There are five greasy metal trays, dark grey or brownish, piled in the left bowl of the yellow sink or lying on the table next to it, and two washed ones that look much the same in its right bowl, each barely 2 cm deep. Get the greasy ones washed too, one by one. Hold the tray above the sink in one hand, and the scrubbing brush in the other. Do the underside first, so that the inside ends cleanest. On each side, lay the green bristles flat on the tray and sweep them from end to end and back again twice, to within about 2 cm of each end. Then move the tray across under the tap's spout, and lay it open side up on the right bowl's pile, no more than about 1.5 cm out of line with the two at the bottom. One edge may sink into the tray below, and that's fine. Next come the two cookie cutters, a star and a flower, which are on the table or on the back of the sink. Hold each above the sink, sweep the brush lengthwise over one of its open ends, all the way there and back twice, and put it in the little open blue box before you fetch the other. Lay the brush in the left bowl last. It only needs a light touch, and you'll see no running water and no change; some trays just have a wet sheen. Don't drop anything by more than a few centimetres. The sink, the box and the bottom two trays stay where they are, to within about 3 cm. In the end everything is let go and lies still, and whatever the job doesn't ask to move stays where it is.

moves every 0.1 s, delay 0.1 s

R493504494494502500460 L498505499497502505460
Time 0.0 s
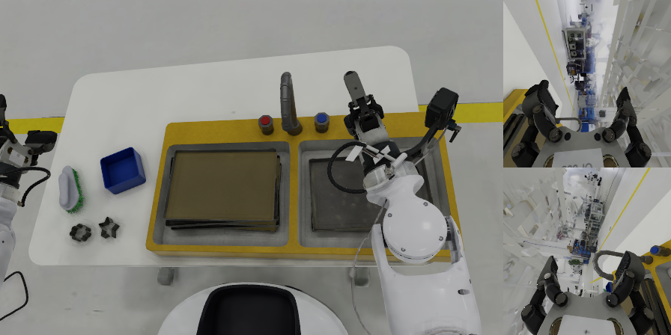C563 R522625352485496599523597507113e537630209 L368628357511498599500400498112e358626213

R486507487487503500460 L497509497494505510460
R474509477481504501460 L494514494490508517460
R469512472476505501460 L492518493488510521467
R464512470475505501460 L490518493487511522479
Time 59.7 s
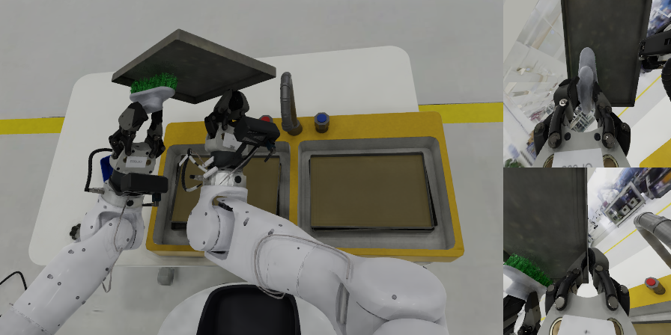C563 R467630361517469594568572512002e523621259 L437623343545444570566574517022e375631233

R492519484488501504499e500515480 L495508468
R489532473480501508499 L476502470495502497490e484498461
R485537467475501511499 L457495471490502494490e473492454
R484537464474500511499 L450492474490501492490
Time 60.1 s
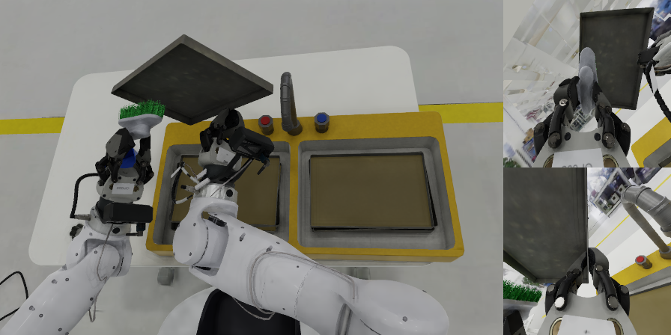C563 R464640355519490598563578495002e523624253 L430623333544446572568572512022e369631223

R485537465474500511499 L457494475490503492490
R488535466474500511499e495515470 L465495478490503492490
R489533466474500511499e494514469 L469495481490503493490
R492532466474501511499 L475496484490503492490
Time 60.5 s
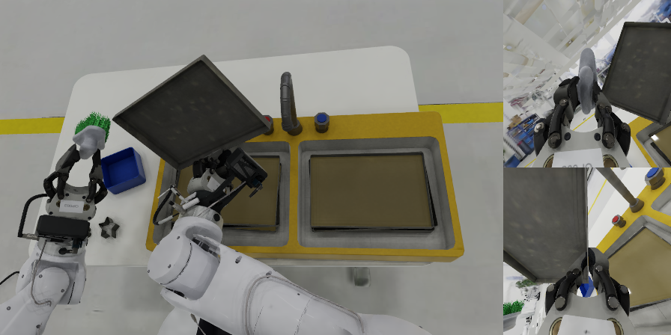C563 R458658341517534592549578462002e522630242 L410619325540453579578563499022e357625208

R493530468474500511499 L476497487491502492490
R496525470474500511499 L481498489491503492490
R499521471474499510499 L484498491490503491490
R502519473475499510499 L487498493491503491490
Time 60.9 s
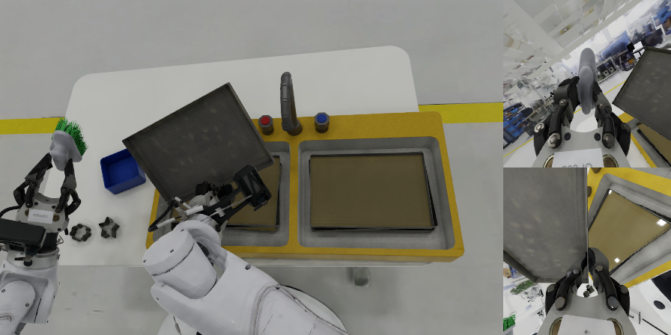C563 R457670330510565575539567437002e522632235 L401617323537458583584553489022e351620202

R505518474475499510499 L490499494491503491490
R513515478474502509499e506499500 L491500495491503491490
R519511483474504508499e514493517 L493499496491503491490
R534503498476508503499 L494499497492503490490
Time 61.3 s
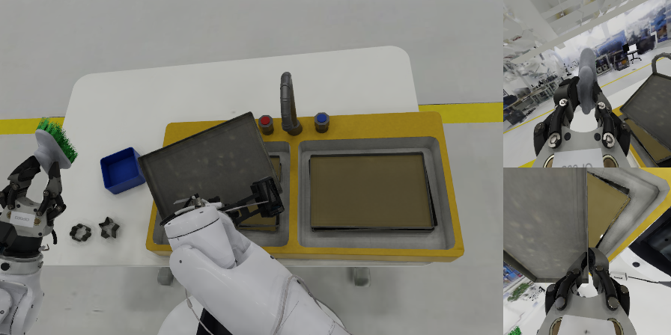C563 R460680318497591541530540413002e525631236 L396616322534466587590537479022e347615197

R546498507477511499499 L496499497492503490490
R556494515479514496499e546457560 L497501498492504490490
R562492517480515495499e559437569 L498500499492504490490
R579493520487511491499 L498500500492504491490
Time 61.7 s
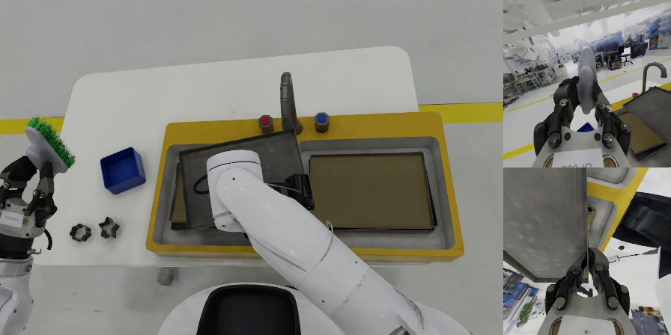C563 R474682316499599510515510402002e534624247 L393616322533470589593523473022e346613195

R581495516492509493499 L500499499492504490490
R572502500495506497499 L500500500492504490490
R571505496498504498499e545471484 L500500500493504490490
R571506492500503499499e546468481 L500500500493504490490
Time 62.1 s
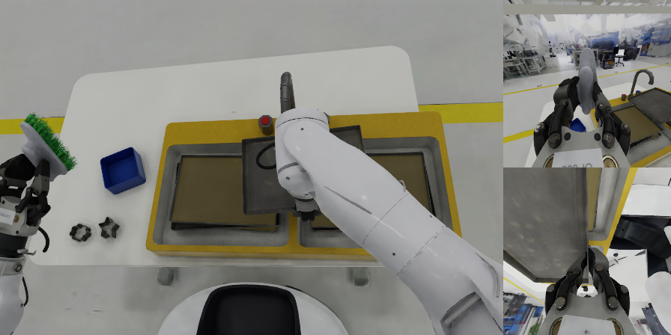C563 R507682318505600498505498400002e554608251 L391616323534476591594503466022e344611194

R574505492 L500500499493505490490e493493500
R565518493500502499499 L500500499493505490490e492493501
R555533492 L501501500493505490490
R532533492e506495496 L501500500493506489490
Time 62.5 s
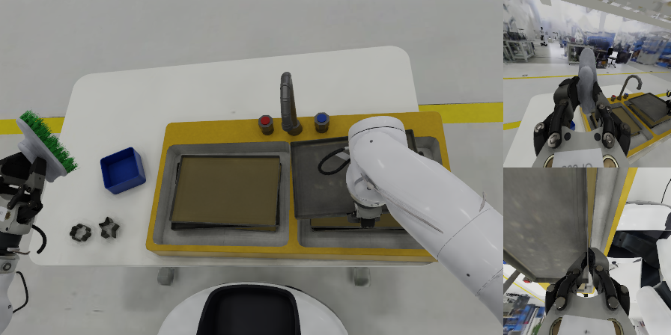C563 R529687316506600500504500400002e565601244 L390616324536480591591487461022e342610194

R513525495e501494505 L500500500493506489490
R502510500 L500500499496503495490
R501503502 L502501498
L503501498
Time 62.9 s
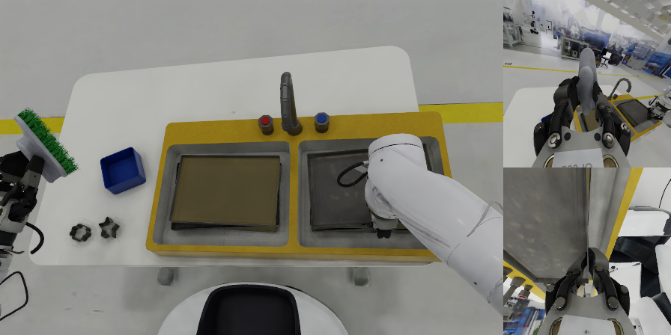C563 R535695313507600498503498400002e566600244 L390616325538483591587474458022e341609194

L502501498
L502501498
L502501498
L502501499
L502501499
L502501499
L502501499
L502501499
L502501499
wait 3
